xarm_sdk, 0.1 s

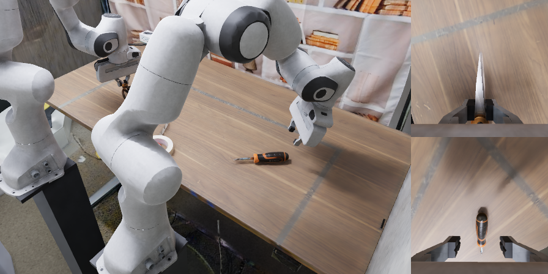R 541 -408 114, -23 27 -93, -77 -64 0, 56. L 444 329 86, -3 -1 -100, 95 -30 -3, 14. Camera -321 -679 845, 60 45 -66, 60 -80 1
right.set_servo_cartesian([540.7, -408.0, 113.9, -179.9, 20.9, -49.9])
right.set_gripper_position(612)
left.set_servo_cartesian([444.0, 329.1, 85.9, -178.5, 0.9, 72.7])
left.set_gripper_position(152)

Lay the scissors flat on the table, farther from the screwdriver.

right.set_servo_cartesian([540.6, -408.2, 113.9, -179.9, 20.9, -49.9])
right.set_gripper_position(631)
left.set_servo_cartesian([415.6, 346.6, 81.6, -179.8, 0.0, 72.7])
left.set_gripper_position(0)
